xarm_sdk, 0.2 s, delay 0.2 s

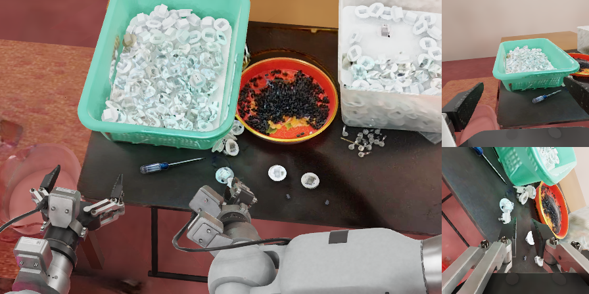R 578 -25 66, 82 0 -57, 49 -53 69, 22. L 546 211 170, 96 -14 -25, -14 -99 0, 100. Camera 12 -14 1095, 53 1 -85, 2 -100 0
right.set_servo_cartesian([577.8, -25.0, 65.6, 129.5, -26.0, 70.4])
right.set_gripper_position(189)
left.set_servo_cartesian([546.2, 211.4, 170.0, -179.6, -75.4, -8.6])
left.set_gripper_position(850)

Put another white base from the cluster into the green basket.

right.set_servo_cartesian([571.1, -28.4, 27.8, 128.8, -24.3, 71.6])
right.set_gripper_position(186)
